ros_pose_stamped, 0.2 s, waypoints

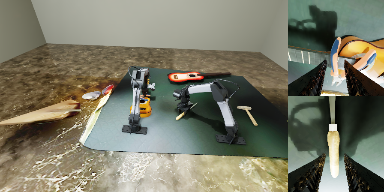R 221 -26 25, -1 -2 -100, -64 -76 2, 49. L 398 336 78, -1 0 -100, -97 -23 1, 44. Camera -812 170 914, 81 11 -57, 14 -99 0
right_pose: {position: {x: 0.2207, y: -0.0255, z: 0.0247}, orientation: {x: 0.939, y: -0.343, z: 0.000, w: 0.013}}
right_gripper: {position: 0.0487}
left_pose: {position: {x: 0.3976, y: 0.3359, z: 0.0776}, orientation: {x: 0.785, y: -0.619, z: -0.006, w: 0.004}}
left_gripper: {position: 0.0443}

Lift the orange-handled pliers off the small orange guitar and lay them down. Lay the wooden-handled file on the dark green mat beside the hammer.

right_pose: {position: {x: 0.2227, y: -0.0263, z: 0.0178}, orientation: {x: 0.942, y: -0.336, z: -0.001, w: 0.007}}
right_gripper: {position: 0.0484}
left_pose: {position: {x: 0.3987, y: 0.3353, z: 0.0725}, orientation: {x: 0.783, y: -0.622, z: -0.004, w: 0.000}}
